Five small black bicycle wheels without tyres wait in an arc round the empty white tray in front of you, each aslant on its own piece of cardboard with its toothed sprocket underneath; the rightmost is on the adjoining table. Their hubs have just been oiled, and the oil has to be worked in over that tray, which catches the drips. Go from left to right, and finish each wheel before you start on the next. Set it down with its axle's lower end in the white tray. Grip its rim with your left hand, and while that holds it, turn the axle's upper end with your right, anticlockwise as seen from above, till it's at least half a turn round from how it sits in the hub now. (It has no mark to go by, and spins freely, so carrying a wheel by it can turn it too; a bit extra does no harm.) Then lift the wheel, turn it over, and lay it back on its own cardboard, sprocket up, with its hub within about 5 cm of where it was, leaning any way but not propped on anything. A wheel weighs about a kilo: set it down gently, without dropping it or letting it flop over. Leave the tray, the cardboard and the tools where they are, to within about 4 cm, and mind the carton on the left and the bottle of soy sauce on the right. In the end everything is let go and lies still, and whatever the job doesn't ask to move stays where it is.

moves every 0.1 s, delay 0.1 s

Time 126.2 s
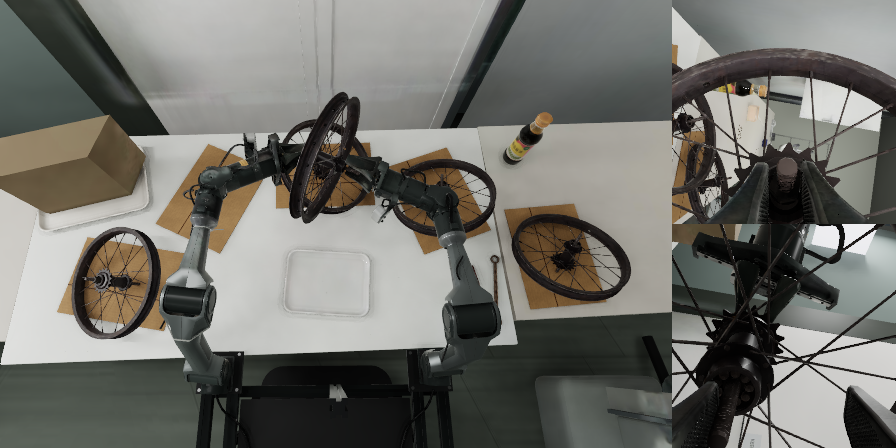C570 R516696356409495541499401484067 L491705374587516547508402518017

R523532496487507501500 L485454496508498495490
R516533499482511505500 L479461498510497498490
R514537502478514508500 L470467500513496502490
R513545508474516508500 L465465499515496505490
R512553512472517507500 L462462496517497507490
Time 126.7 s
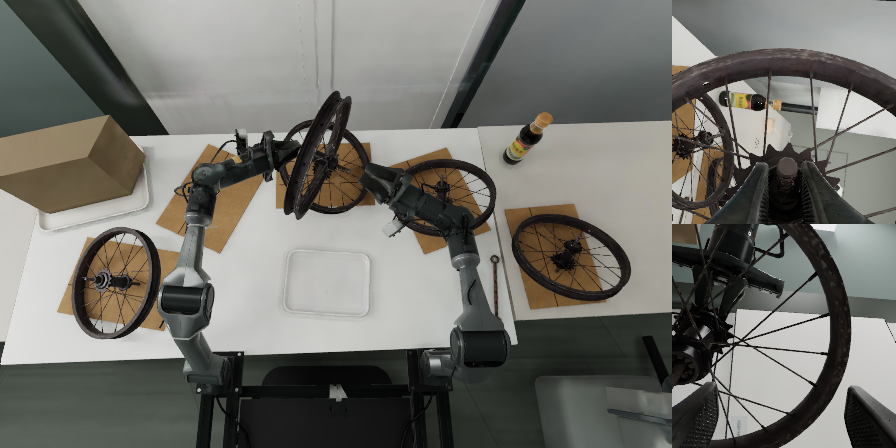C570 R523689348414483548512402487067 L484707377583523551518403514017

R511556512471516507500 L461461494518498508490
R511557510471515506500 L461460494518498509490
R511558509471515506500 L463460494518498510490
R508558511475511501500 L476454491516500504490
R509559510476511500500 L478457492515500504490
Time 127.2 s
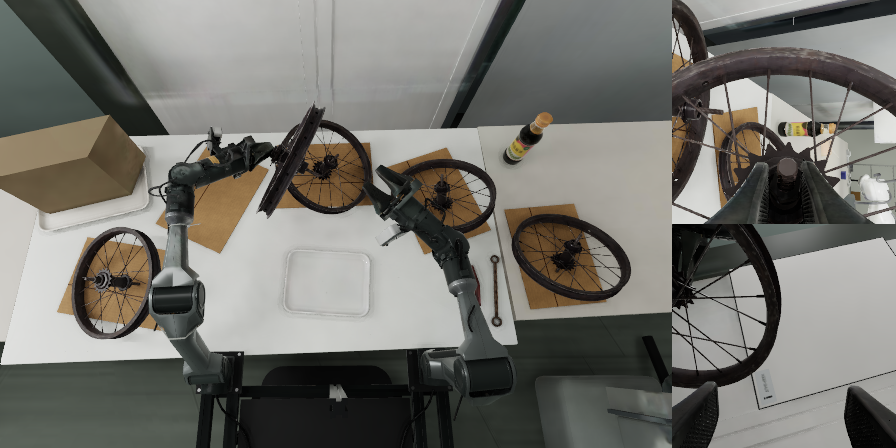C570 R527689346428480566531405505067 L466714381573537557542409505017

R509561508475511501500 L477461494515500506490
R508560509476510500500 L481460494514500504490
R508560508476510500500 L477466496513500506490
R509560507476510500500 L474472499512500507490
R509560507476510499500 L476472500512500506490
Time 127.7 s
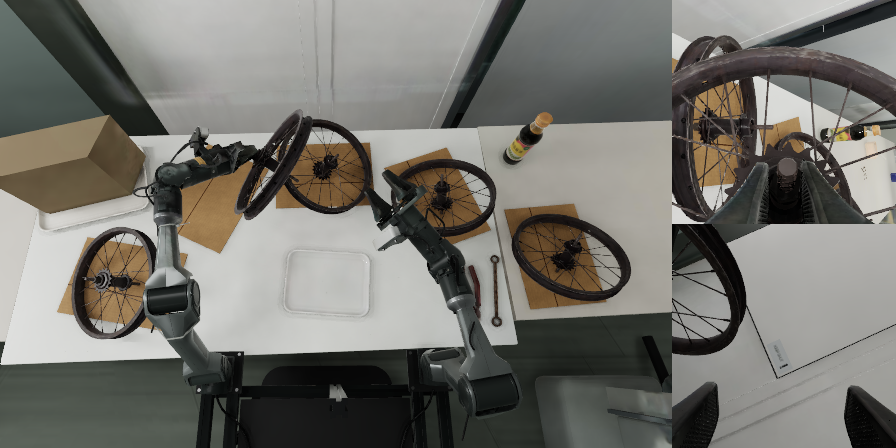C570 R530691344438483576543411515067 L455719381566546559558418499017

R509560506476509499500 L475476501512500507490
R509560505476509499500 L473478502512500508490
R509560504476509499500 L474478501511500508490
R510560504476510499500 L473480502511500509490
R511559504475510499500 L472481502511501509490
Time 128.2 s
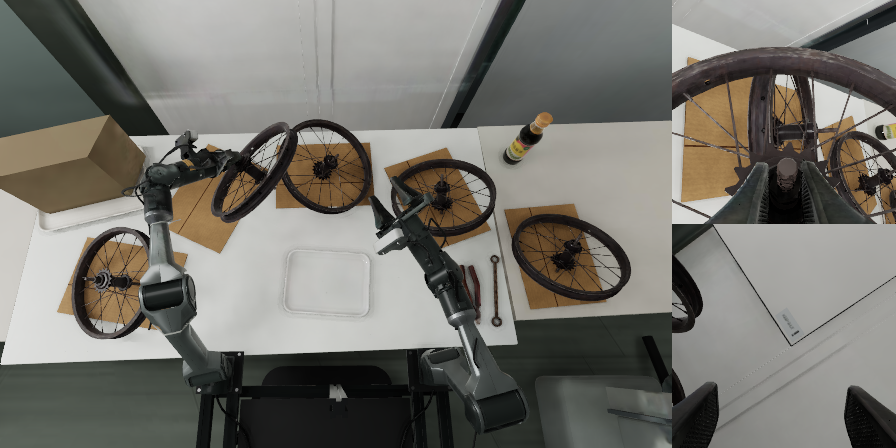C570 R533693342448489584555420524067 L442730383557557559572431496017

R511559503476510499500 L473481503511501509490
R511558503476509499500 L472482503510501509490
R512558502477509498500 L471482503510502510490
R513557502477509498500 L471482504510502510490
R513557502477509498500 L470482504510502511490
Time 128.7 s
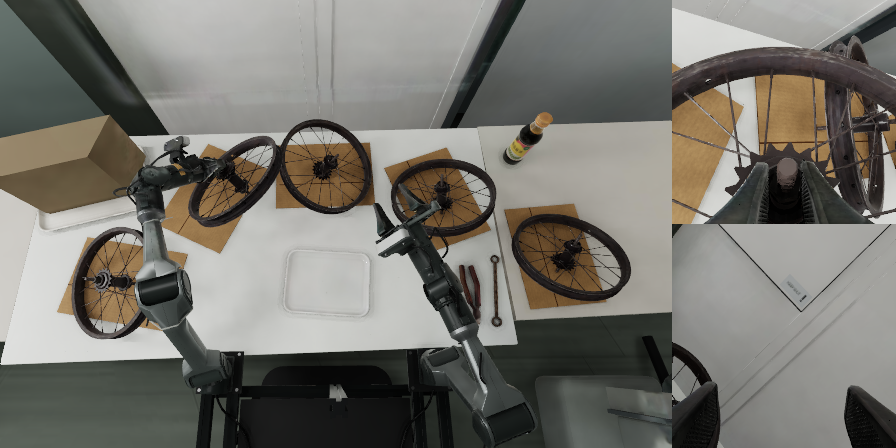C570 R537695339457498590568433531067 L428741384548567557584446494017

R513557501477509498500 L469482504510502511490
R514555501477509498500 L469482505510502511490
R515555500477510499500 L468482506510502511490
R517554499476510500500 L467482506510502512490
R515550500479509498500 L473477506510501510490
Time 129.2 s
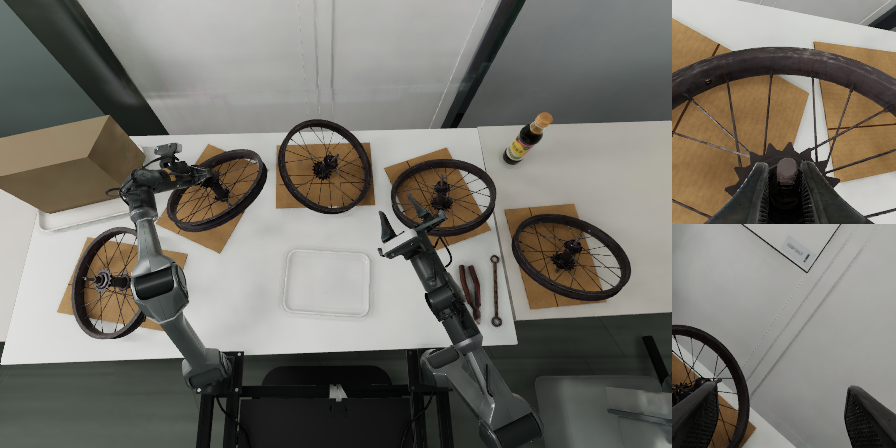C570 R541699335465510593579450535067 L415753383538576553592461490017

R516549499479509499500 L478472507510501508490
R518549497478509500500 L482469508511501507490
R520550495476510502500 L489463508512500504490
R520551494474511503500 L494459508512500502490
R521552494474511502500 L498457508511499501490
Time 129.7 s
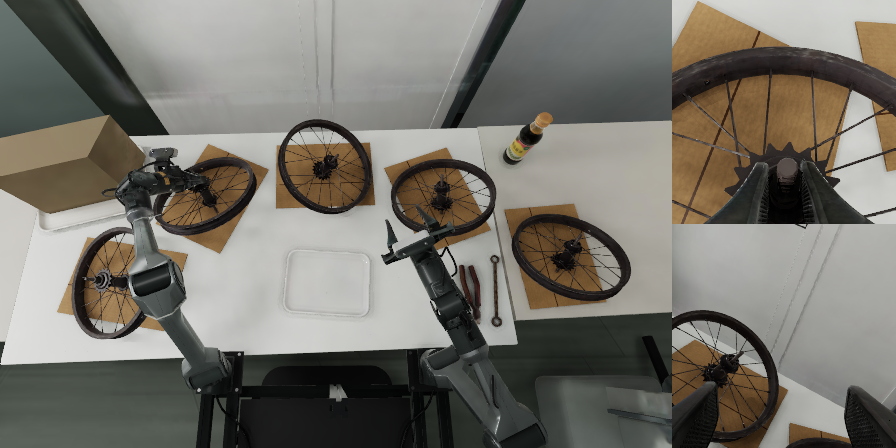C570 R545703331470521593588469536067 L407759383532580551595470488017

R523552494474511502500 L499457507511499500490
R523552493474511503500 L499457507511499500490
R522552492473510504500 L500457507511500500490
R518547496478507498500 L500461506510500499490
R517546496480506497500 L501468503508500499490
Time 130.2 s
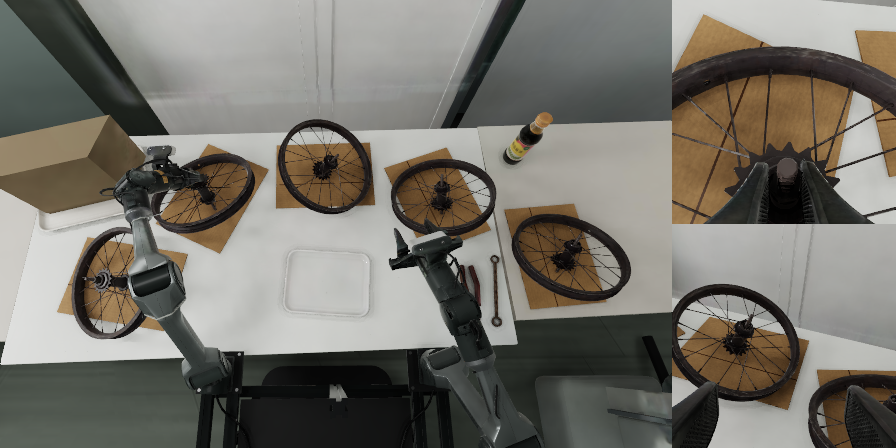C570 R551709326474539588596498529067 L406755384530578554595472487017

R517546496480506497500 L502480501505500499490
R518546496480507497500 L502493499
R516544498482505495500 L501503499
R516542499483505494500 L500506499
R516542499483505495500 L500506500
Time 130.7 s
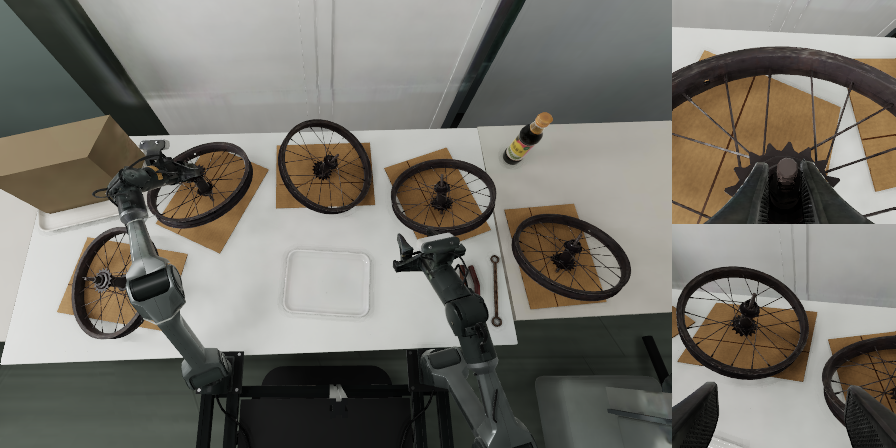C570 R553712323473547584596511524067 L406747385531574560595472485017

R516543497483505495500 L500505500
R516542498483504495500 L500504500
R516542498484504494500 L500504500
R515541499484503494500 L500503500
R514540500485503492500 L500502500
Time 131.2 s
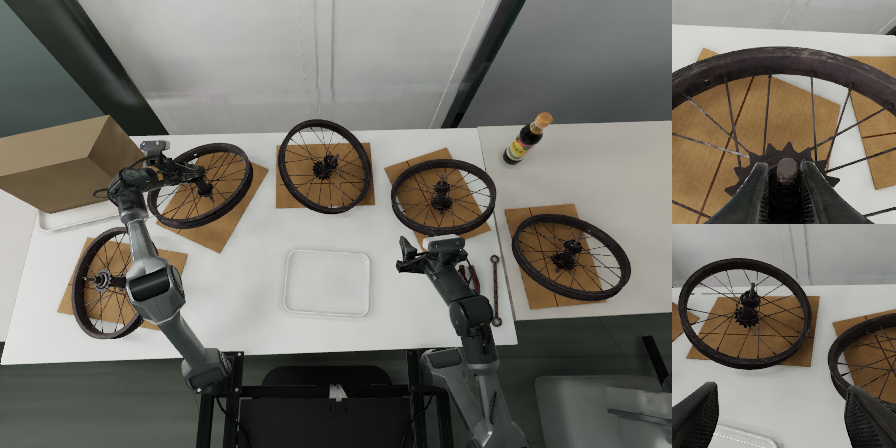C570 R555713321473551582596520520067 L406748385531574559595472485017

R514539501486502491500
R514539502487502490500
R514539502488502490500
R513539502488502490500
R512535501489501491500
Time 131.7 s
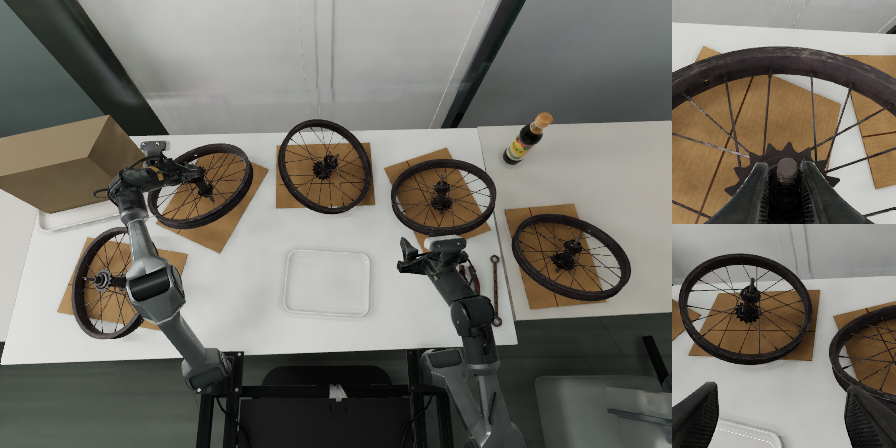C570 R555714320473553580596521518067 L406748385531575559595472486017

R510527502492501492500
R507516502495501495500
R504507501498501497500
R501502500
hold
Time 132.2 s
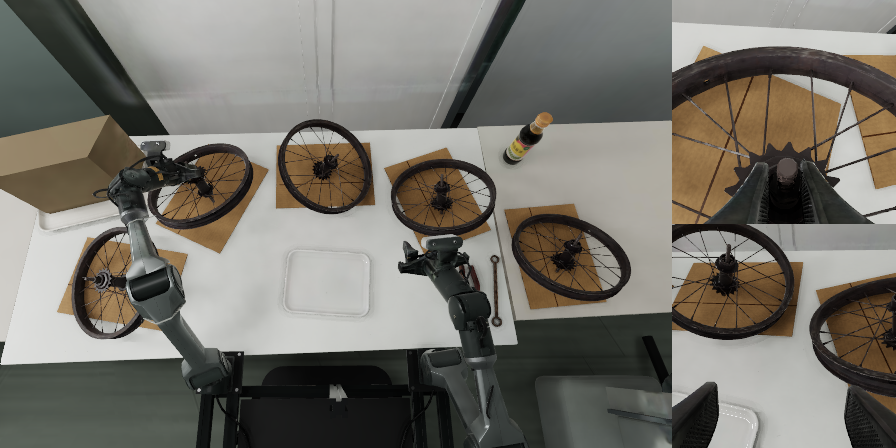C570 R558722321479561576598514516067 L406748385531575559595472486017

hold
hold
hold
hold
hold
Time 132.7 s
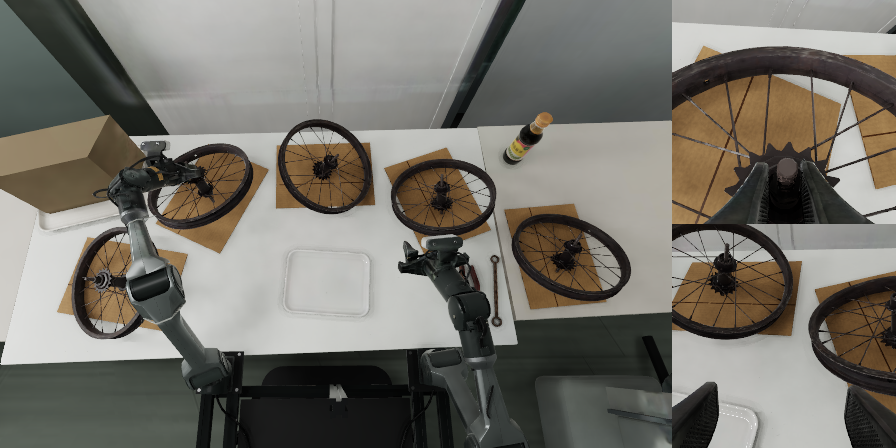C570 R558722321479561576598515515067 L406748385531575559595472486017

hold
L500509501
L499517501499500500490
L499526502
L500528502
L501523503
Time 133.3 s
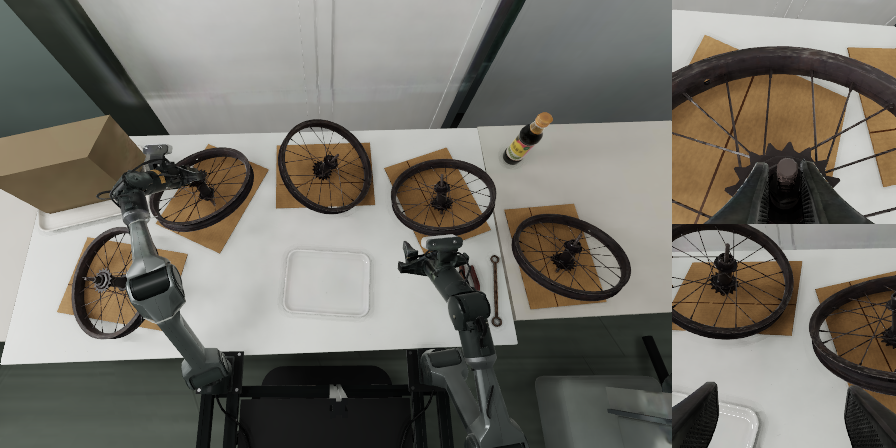C570 R558722321479561576598515515067 L406754384531576558595472487017

L501519503
L502514502
L502510502
L503509502
L503508501
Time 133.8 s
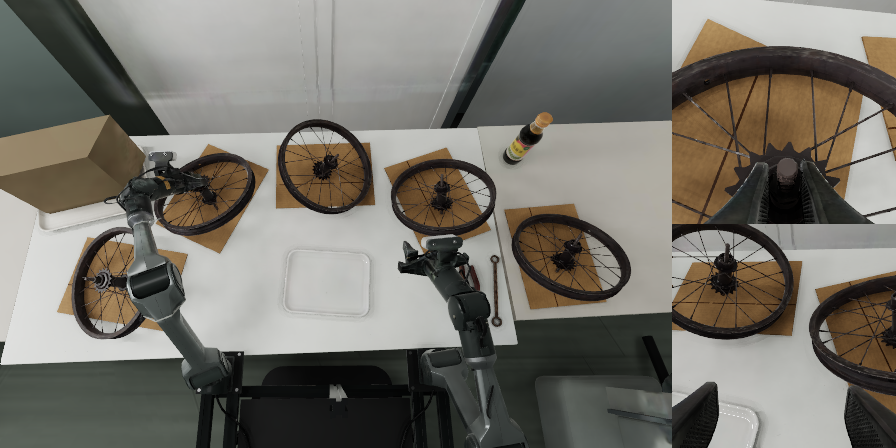C570 R558722321479561576598515515067 L405762384530576558595472487017

L503509501
L503507500
L503507500499501500490
L504507499498502500490
L503507498
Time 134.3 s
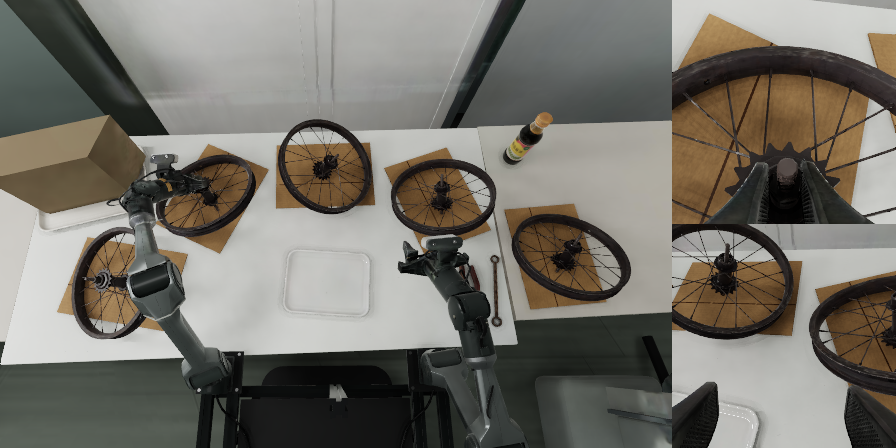C570 R558722321479561576598515515067 L405765385530575558595472487017

L503506498
L503506498
L503506498
L503506498
L503506498
L503505498
L503505499
L502505499
L503505499
L503504499
L502504499
L502504499
L502504499
L502503499
L501503499
L501503499
L502503499
L501503499
L501503499
L501503499
L501503499
L501502499
L501502499
L501502499
L501502499
L501502499
L501502499
L501502499
L501502499
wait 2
L500502499499500499528
L500502499499500499528
L500501499499500500521
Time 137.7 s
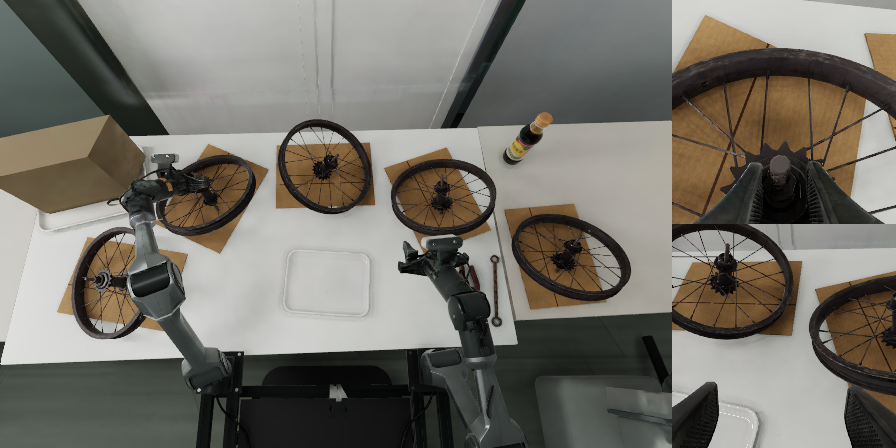C570 R558722321479561576598515515067 L406765385531575559595471486032

L494503498
L492503498
L492503498
L493503498
L491495493
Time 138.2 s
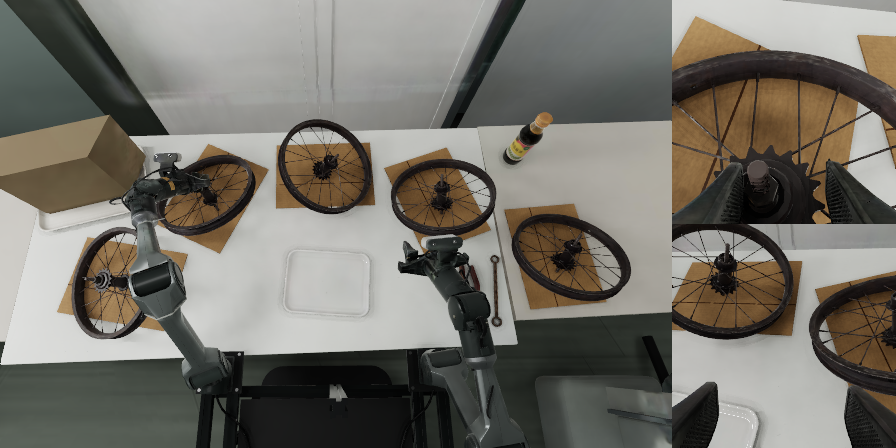C570 R558722321479561576598515515067 L408765385532575558595471486044

L490487488
L499477482500498501500
L508470477499497501500
L512477481499497501500
L521483483499496501518
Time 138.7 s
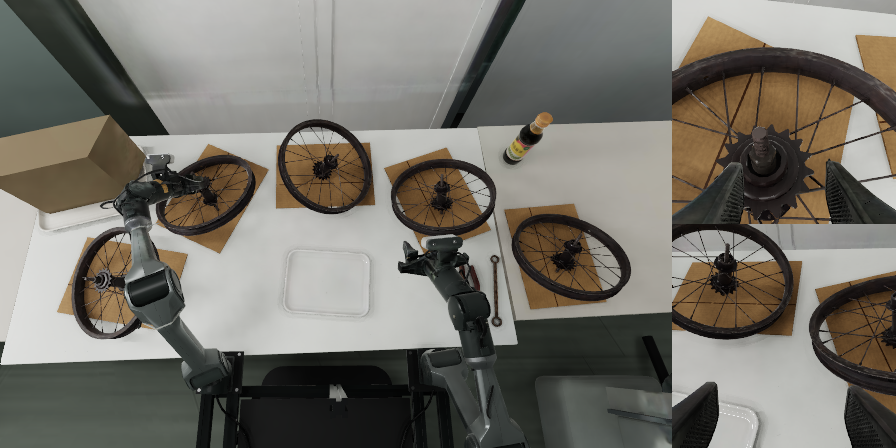C570 R558722321479561576598515515067 L406757380529575559595472488044

L531488484498495501518
L537488485499494502508
L537488485501492502500
L537489484502492502500
L535490484503492501500
